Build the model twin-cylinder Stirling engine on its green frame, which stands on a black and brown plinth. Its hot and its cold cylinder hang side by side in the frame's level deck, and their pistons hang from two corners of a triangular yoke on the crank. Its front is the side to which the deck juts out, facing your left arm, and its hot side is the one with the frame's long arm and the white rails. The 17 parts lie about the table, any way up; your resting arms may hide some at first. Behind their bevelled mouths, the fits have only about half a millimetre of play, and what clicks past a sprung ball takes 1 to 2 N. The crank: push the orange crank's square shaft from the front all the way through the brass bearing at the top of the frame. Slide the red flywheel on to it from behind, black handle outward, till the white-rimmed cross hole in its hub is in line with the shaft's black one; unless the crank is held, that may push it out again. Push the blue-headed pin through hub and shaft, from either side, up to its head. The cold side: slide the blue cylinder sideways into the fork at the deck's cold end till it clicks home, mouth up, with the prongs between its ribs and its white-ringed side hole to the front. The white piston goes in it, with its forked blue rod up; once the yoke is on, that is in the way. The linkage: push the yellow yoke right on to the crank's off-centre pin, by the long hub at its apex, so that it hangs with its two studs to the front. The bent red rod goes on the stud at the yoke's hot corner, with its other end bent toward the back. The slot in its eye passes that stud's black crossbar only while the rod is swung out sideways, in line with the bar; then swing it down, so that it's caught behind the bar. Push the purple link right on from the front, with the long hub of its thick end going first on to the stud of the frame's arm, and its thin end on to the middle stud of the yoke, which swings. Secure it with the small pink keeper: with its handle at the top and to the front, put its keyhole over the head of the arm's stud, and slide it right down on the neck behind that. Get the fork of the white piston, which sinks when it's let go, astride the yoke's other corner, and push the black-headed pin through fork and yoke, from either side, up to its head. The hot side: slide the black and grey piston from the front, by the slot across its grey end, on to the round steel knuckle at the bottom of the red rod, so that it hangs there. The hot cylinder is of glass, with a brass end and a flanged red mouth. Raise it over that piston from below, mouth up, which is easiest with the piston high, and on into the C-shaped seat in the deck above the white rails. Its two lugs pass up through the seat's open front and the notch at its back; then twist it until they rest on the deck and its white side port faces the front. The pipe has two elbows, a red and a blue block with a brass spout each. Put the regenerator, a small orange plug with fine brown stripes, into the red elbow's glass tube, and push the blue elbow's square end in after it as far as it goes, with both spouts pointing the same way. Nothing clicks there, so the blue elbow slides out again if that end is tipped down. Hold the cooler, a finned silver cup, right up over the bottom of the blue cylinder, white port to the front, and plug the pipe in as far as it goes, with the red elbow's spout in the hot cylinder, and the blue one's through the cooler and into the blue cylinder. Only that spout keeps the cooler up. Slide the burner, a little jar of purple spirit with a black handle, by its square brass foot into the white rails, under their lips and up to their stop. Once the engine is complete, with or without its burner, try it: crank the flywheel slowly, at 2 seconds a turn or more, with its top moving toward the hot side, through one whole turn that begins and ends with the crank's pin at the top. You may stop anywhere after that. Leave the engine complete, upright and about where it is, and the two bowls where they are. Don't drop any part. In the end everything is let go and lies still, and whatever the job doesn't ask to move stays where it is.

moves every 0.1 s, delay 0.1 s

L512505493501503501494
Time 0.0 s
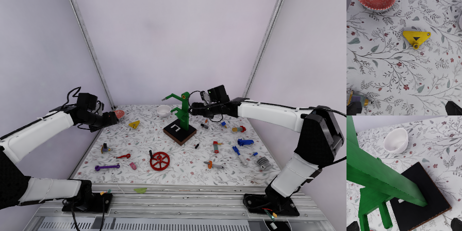C540 R526614393448561560585543530095 L410620378510578562594472520095

L524510485502505502494
L531513481503507503500
L535507481506507503494
L532503485509505503494
